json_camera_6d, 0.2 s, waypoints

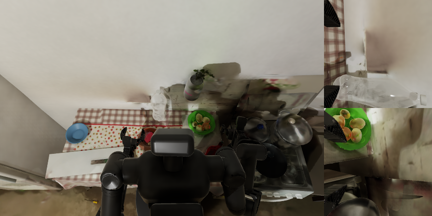R 445 127 1264, 13 -24 96, 98 18 -9, 82. L -185 135 1324, 12 -71 70, 99 9 -7, 105. Camera 1399, -1 -49 -87
{"right": {"position": [0.445, 0.127, 1.264], "rotation": [0.148, -0.956, -0.255, 0.980, 0.175, -0.090], "gripper": 0.082}, "left": {"position": [-0.185, 0.135, 1.324], "rotation": [0.012, -0.702, -0.712, 0.993, 0.094, -0.075], "gripper": 0.105}}

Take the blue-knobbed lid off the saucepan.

{"right": {"position": [0.482, 0.124, 1.251], "rotation": [0.192, -0.953, -0.235, 0.966, 0.226, -0.125], "gripper": 0.076}, "left": {"position": [-0.185, 0.135, 1.324], "rotation": [0.012, -0.702, -0.712, 0.993, 0.094, -0.075], "gripper": 0.105}}
